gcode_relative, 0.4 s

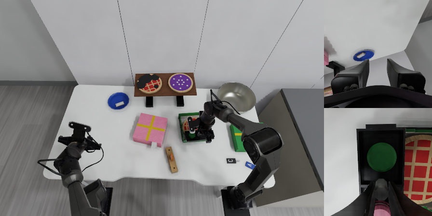R 285 -162 106, -2 14 -99, 100 9 -1, 15. L 222 370 209, 68 14 -72, 11 95 29, 29. Camera -131 37 982, 54 -1 -84, -1 -100 0

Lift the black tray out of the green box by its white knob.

T1 G91 G1 X-44.5 Y-2.3 Z-7.5 A0.1 B0.6 C-0.6 S0.0
T2 G91 G1 X-0.7 Y1.1 Z0.0 A0.0 B0.0 C0.0 S29.5
